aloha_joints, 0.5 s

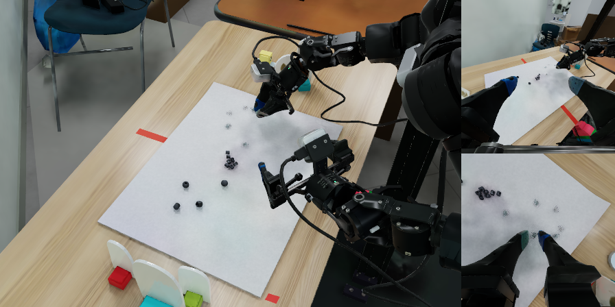R joints 21 27 -29 56 22 29 -23, 367 -154 45, 51 39 -77, 61 -79 1, 16. L joints 47 -27 -8 119 -21 -28 -7, 215 114 220, 80 -57 -20, -57 -82 8, 95. Camera 58 711 870, 28 -63 -73, -91 -40 0
[0.828, -0.478, -0.144, 2.081, -0.372, -0.481, -0.118, 1.00, 0.371, 0.474, -0.513, 0.983, 0.385, 0.504, -0.404, 0.17]

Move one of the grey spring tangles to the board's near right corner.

[0.828, -0.478, -0.144, 2.081, -0.372, -0.481, -0.118, 1.00, -0.019, 0.634, -0.468, 1.428, 0.413, 0.376, -0.416, 0.00]
